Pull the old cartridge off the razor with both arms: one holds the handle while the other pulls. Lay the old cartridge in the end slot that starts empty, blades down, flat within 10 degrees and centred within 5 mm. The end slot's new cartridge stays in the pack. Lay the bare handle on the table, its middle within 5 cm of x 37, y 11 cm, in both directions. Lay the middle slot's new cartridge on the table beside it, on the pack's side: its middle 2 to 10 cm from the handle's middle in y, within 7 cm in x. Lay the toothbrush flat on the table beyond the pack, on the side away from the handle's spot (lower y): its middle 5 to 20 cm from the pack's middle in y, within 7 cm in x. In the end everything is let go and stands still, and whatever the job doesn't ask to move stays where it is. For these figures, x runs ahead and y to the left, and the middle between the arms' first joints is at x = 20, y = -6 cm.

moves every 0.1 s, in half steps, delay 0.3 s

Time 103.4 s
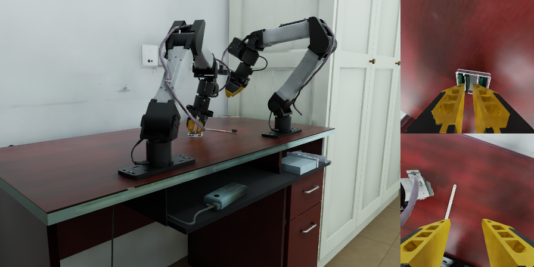C510 R530522588455587518537501593052 L494554548476597500596523486011

L500496502
L500496502
L500496502
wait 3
L500498502500500500495
L500498502500500500495
L500498502500500500495
L500498504500500500495
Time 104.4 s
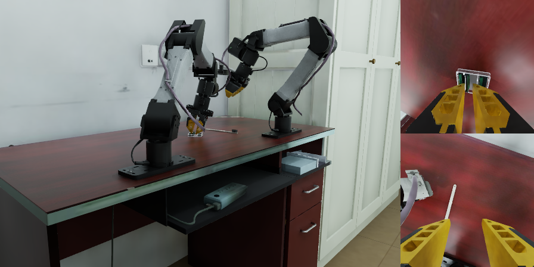C510 R530522588455587518537501593052 L494554548477597501596523486011

L500498504502500500495
L500498504
hold
hold
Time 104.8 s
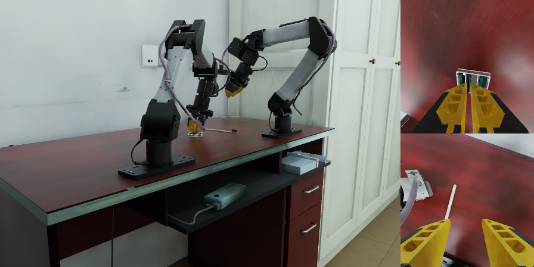C510 R530522588455587518537501593052 L494554548477597501596523486004

L500498502500500500505
hold
L500498504
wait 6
L502494500
L504484498
L506480500
L508476499
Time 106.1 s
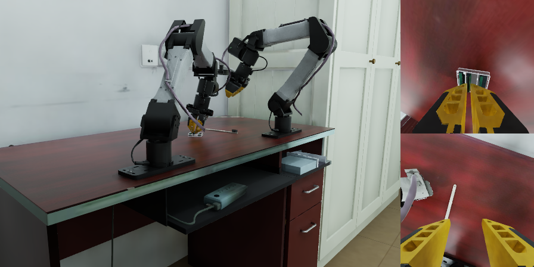C510 R530522588455587518537501593052 L494553549477597501596523486004

L508482501
L506490501
L504496498
L502496498
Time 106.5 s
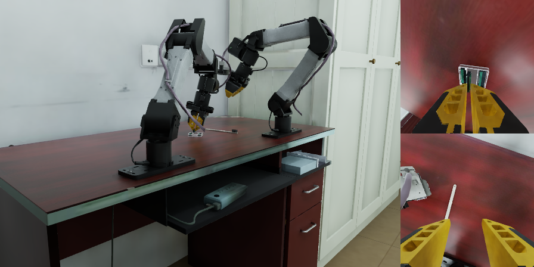C510 R530522588455587518537501593052 L494551549477597500596523486004

L502496498
L504496498
L502496498
hold
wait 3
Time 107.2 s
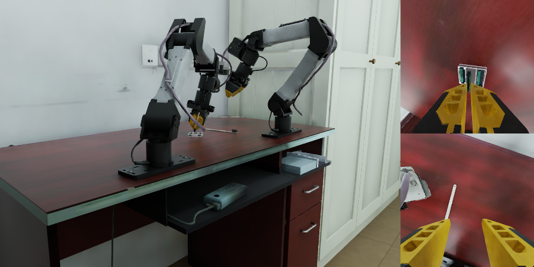C510 R530522588455587518537501593052 L495550549477597501596523485004

hold
hold
hold
hold
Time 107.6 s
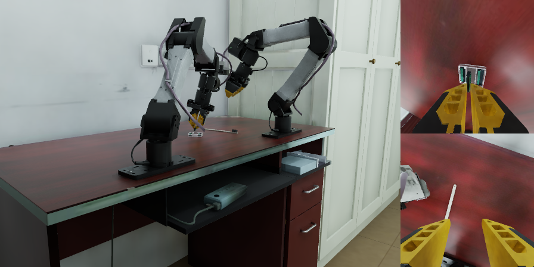C510 R530522588455587518537501593052 L495549549477597501596523486004

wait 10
L495498484500500506500
L487494469501502512500
L470492430506504530500
L454492401512508545500
L440494377513508559500
L429496371516508567500
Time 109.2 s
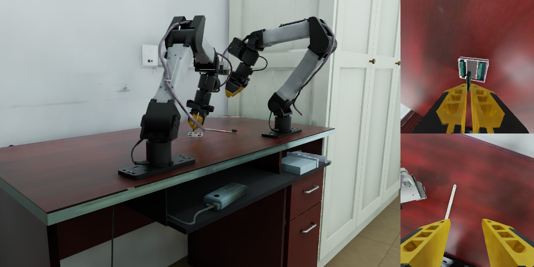C510 R530522588455587518537501593052 L494549544474597500596526485004

L426506382515506565500
L427510392517504563500
L440518431518502547500
L455524460517500533500
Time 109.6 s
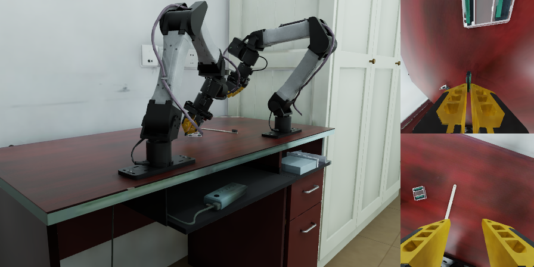C510 R530522588455587518537501593052 L487550521451587506585549480004

L471520490514500519500
L482512497507500513500
L490506505505500510500
L492504505503502508500
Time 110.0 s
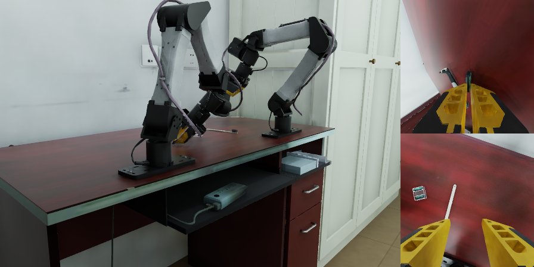C510 R530522588455587518537501593052 L479554508435575511573566482004

L492506503503502508514
L492506503501502508509
L492504503501502508505
L494504502501502508500
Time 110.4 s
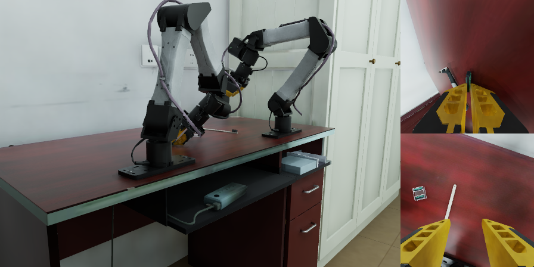C510 R530522588455587518537501593052 L478554508433574512572568484006

L494504502500502506500
L496506498
L500504496
L508502495
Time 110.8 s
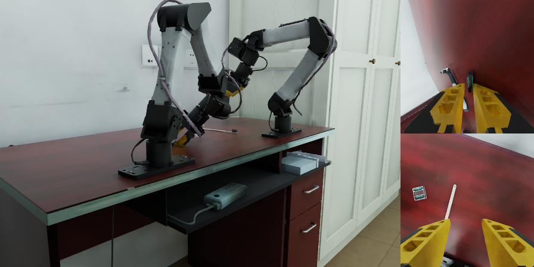C510 R530522588455587518537501593052 L478554508433573514571569484013

L514498497
L516496497
L516488501
L518480504
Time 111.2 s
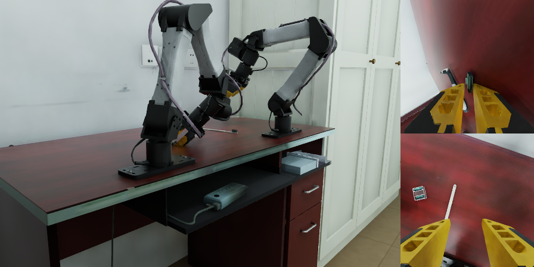C510 R530522588455587518537501593052 L478555508431571514569570483013

L521460508501498490500
L525440512502498480500
L519416516498496456517
L514398521496496432517
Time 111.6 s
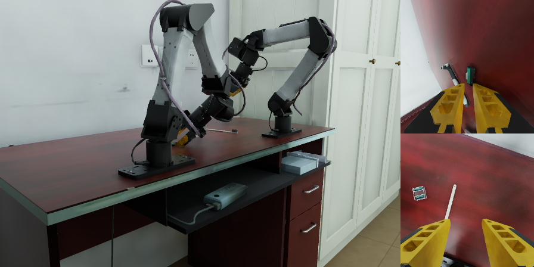C510 R530522588455587518537501593052 L479553505430570513567571481013

L505390518489498417510
L503392512484506409500
L513416509485512421500
L523436510490516433500
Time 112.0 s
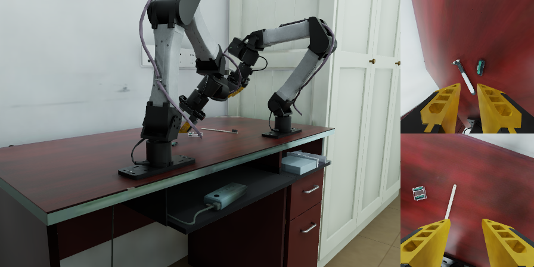C510 R530522588455587518537501593052 L479540507443582509580558484027

L529462508494516454500
L525474508500512470500
L521480508502508480500
L515480509505506486500
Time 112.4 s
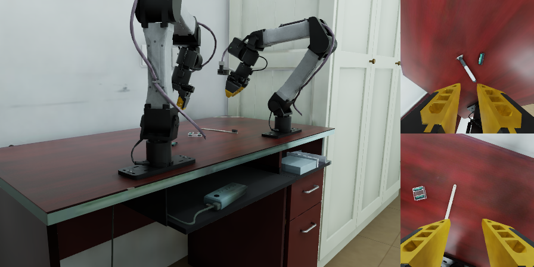C510 R530522588455587518537501593052 L477529507473596501595527482027

L511478511507504487500
L509478511507502487500
L507480507505502492500
L504486504503502494500
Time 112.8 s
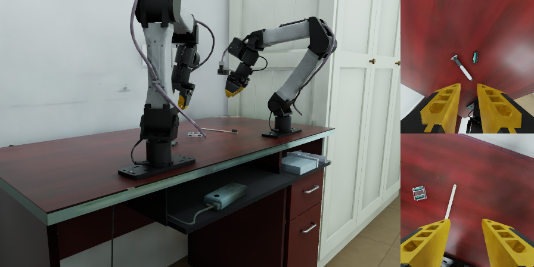C510 R530522588455587518537501593052 L479528507479598500596520478027

L502492502
hold
hold
hold
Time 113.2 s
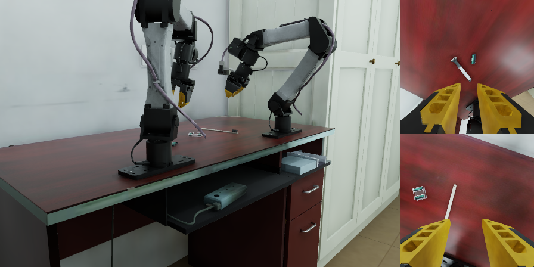C510 R530522588455587518537501593052 L479526508483599502596517478027

hold
hold
hold
hold
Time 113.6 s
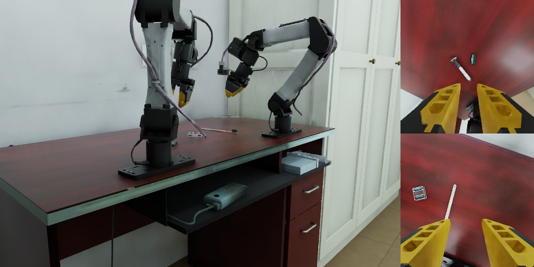C510 R530522588455587518537501593052 L479526508484599502596516477027

hold
hold
hold
hold
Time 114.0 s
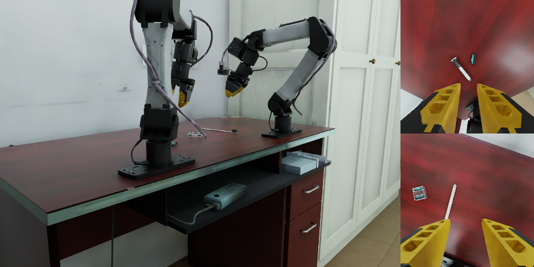C510 R530522588455587518537501593052 L479526508484599502596516478027

hold
hold
hold
hold
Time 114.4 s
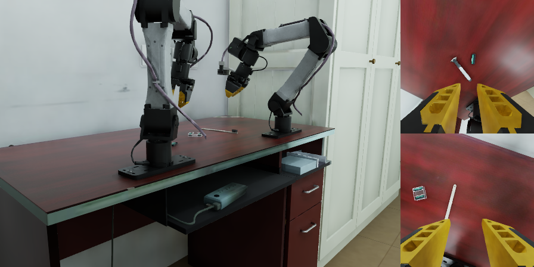C510 R530522588455587518537501593052 L479526508484599502596516478027

done
